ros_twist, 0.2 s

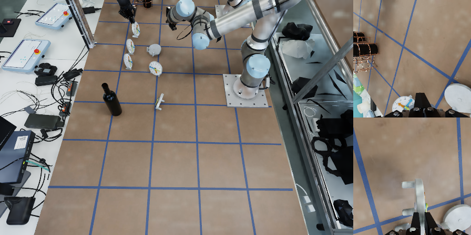R 728 -72 136, -29 13 -95, -94 14 31, 10. L 489 45 231, 30 -63 -71, -31 64 -70, 0. Camera 449 1126 1008, -3 -48 -88, -100 -2 4

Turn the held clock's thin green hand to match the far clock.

right_twist: {linear: {x: 0.033, y: -0.007, z: -0.031}, angular: {x: -0.06, y: -0.03, z: 0.21}}
right_gripper: {position: 0.000}
left_twist: {linear: {x: 0.000, y: 0.000, z: 0.000}, angular: {x: 0.00, y: 0.00, z: 0.00}}
left_gripper: {position: 0.000}
